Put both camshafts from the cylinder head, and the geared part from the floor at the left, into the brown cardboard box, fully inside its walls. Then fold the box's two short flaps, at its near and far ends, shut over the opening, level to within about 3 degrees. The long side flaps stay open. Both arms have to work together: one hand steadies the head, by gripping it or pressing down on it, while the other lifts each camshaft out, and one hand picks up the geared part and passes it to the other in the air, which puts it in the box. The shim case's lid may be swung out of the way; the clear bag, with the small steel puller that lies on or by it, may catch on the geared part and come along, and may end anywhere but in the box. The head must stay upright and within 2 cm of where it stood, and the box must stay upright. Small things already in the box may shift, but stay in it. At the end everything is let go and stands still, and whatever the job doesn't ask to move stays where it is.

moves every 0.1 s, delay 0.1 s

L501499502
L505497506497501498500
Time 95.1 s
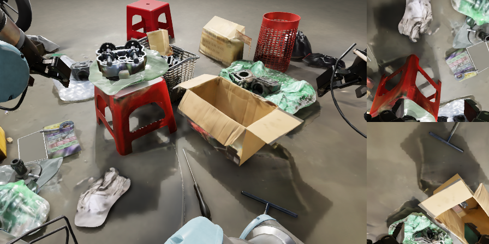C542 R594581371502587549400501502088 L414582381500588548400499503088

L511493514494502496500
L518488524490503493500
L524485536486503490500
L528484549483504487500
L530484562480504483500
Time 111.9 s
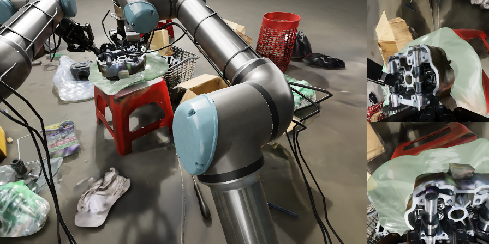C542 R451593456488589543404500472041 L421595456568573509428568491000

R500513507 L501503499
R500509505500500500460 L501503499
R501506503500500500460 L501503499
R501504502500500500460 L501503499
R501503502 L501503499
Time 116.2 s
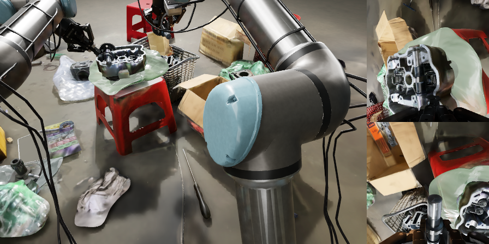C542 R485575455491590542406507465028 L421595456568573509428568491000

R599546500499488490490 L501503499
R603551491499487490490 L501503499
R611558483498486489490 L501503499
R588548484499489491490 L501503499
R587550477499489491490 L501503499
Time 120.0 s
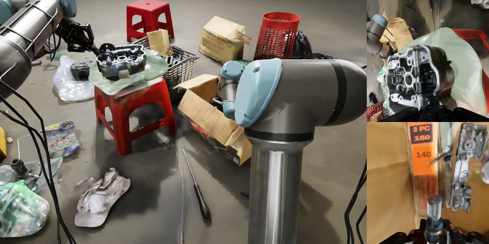C542 R541671462499592539423525441028 L421595456568573509428568491000

L501503499
L501503499
R501498500 L501503499
R501498500 L501503499
R501498500 L501503499
R501498501 L501503499
R501498501 L501503499
L501503499
L501503499
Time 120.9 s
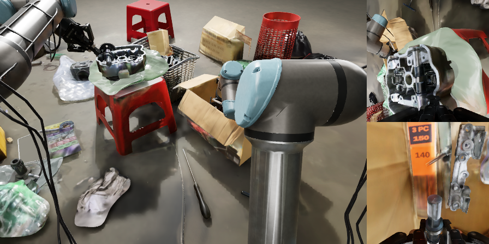C542 R541670461499592539423524441028 L421595456568573509428568491000

R501503501 L501503499
R500507501 L501503499
R500510501 L501503499
R500514500 L501503499
R500515499 L501503499
R500514499 L501503499
R499511499 L501503499
R499509499 L501503499
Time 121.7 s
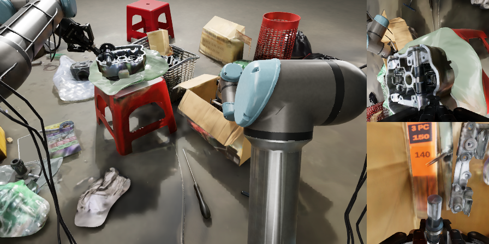C542 R541673462499592539423525441028 L421595456568573509428568491000

R499507499499500500514 L501503499
R499505499499500500514 L501503499
R499505499499500500514 L501503499
R499504499499500500514 L501503499
R499503499499500500514 L501503499
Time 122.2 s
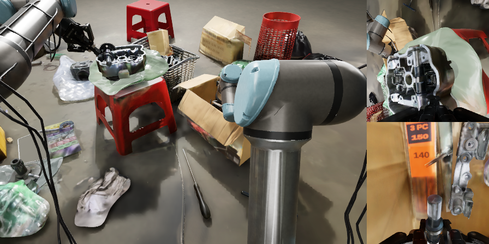C542 R541674462499592539423525441035 L421595456568573509428568491000

R499503499 L501503499
R499502499 L501503499
L501503499
L501503499
L501503499
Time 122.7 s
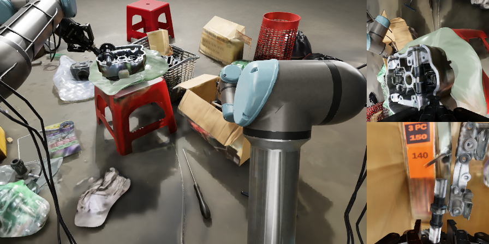C542 R541675461500593538423524441042 L421595456568573509428568491000

L501503499
L501503499
R501486498 L501503499
R501472495 L501503499
R502450490 L501503499
R503431487 L501503499
R503419484 L501503499
R503411482 L501503499
R503430486 L501503499
